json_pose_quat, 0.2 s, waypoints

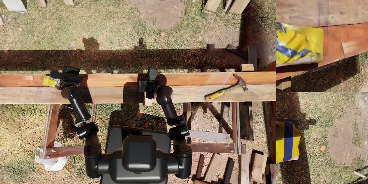R 562 -96 49, 70 -10 -71, -15 -99 -1, 57. L 512 547 71, 11 70 -70, 99 -15 0, 105. Camera 149 5 1471, 20 0 -98, 0 -100 0
{"right": {"position": [0.562, -0.096, 0.049], "rotation": [0.024, 0.922, -0.070, 0.381], "gripper": 0.057}, "left": {"position": [0.512, 0.547, 0.071], "rotation": [0.250, -0.701, -0.600, -0.292], "gripper": 0.105}}

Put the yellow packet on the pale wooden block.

{"right": {"position": [0.564, -0.099, 0.043], "rotation": [0.031, 0.921, -0.068, 0.382], "gripper": 0.016}}
